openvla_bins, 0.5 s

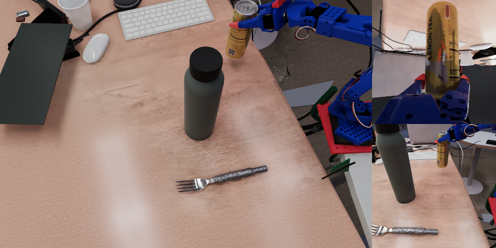R 141 -250 626, -65 -33 68, -68 65 -34, 51. Camera 605, 0 -45 -89

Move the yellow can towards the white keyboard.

129 115 149 129 134 140 90
